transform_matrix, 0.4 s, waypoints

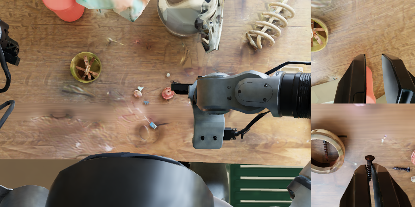R 184 -83 51, 1 1 -100, -1 100 1, 3. L 244 250 142, -1 0 -100, 31 95 0, 14. Camera 141 -4 705, 4 1 -100, 5 -100 -1
right matrix: -1.000 -0.015 0.009 0.184 -0.015 1.000 0.006 -0.083 -0.009 0.006 -1.000 0.051; gripper: 0.003
left matrix: -0.950 0.313 -0.013 0.244 0.313 0.950 0.004 0.250 0.014 0.000 -1.000 0.142; gripper: 0.014

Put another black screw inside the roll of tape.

right matrix: -0.999 0.036 -0.003 0.187 0.036 0.999 -0.001 -0.139 0.003 -0.001 -1.000 0.040; gripper: 0.000
left matrix: -0.950 0.312 -0.014 0.243 0.312 0.950 0.006 0.250 0.015 0.002 -1.000 0.142
